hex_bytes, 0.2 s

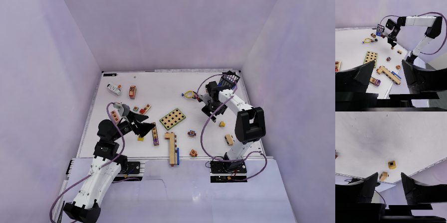R 300 866 472, 11 99 7, 74 -13 66, 73. L -105 675 348, 84 -3 55, 49 -43 -76, 82. Camera 953, -2 86 51, 100 2 0

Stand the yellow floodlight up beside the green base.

7C184080182C71A6E4205800800800800800800000
